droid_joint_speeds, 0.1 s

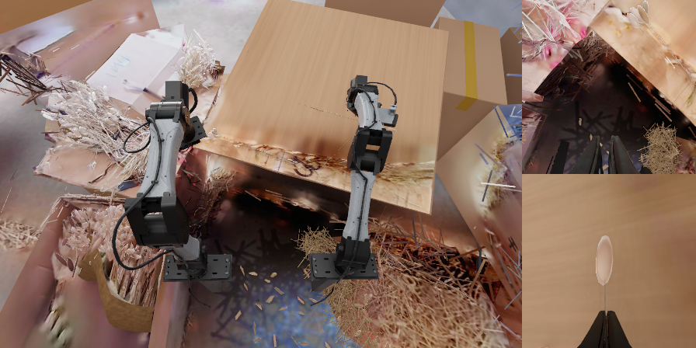R joints -9 153 141 -68 46 105, 514 -434 560, 0 -73 -69, -88 32 -35, 2. L joints 2 87 86 -68 0 -23, 339 242 718, 37 1 -93, 39 -91 14, 8. Camera -177 44 1455, 47 -1 -88, -1 -100 1

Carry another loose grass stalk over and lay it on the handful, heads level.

[0.00, 0.05, 0.08, -0.04, 0.02, 0.00, 1.00, 0.00, 0.00, 0.00, 0.00, 0.00, 0.00, 0.91]
